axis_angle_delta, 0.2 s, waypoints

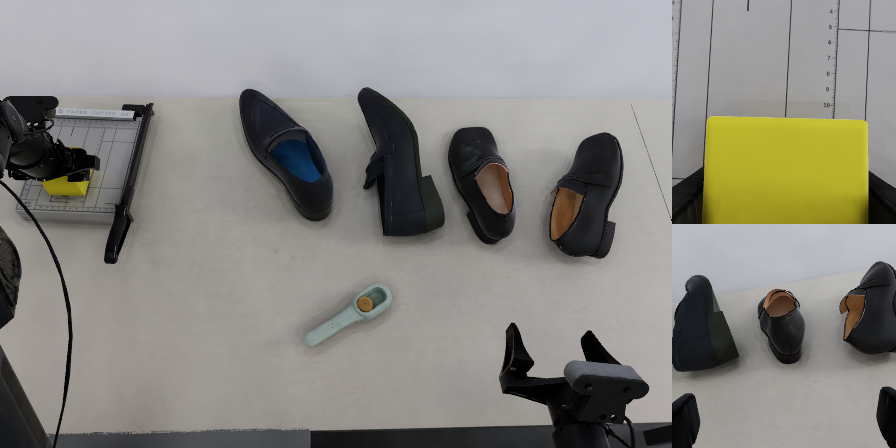R 174 -314 178, 95 -5 -30, -9 -99 -12, 100. L 512 421 76, 33 1 -94, -3 -100 -2, 61. Camera -11 3 859, 47 -5 -88, -4 -100 4

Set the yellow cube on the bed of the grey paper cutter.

left position: 0.1 -0.2 0.0; gripper: 7.8
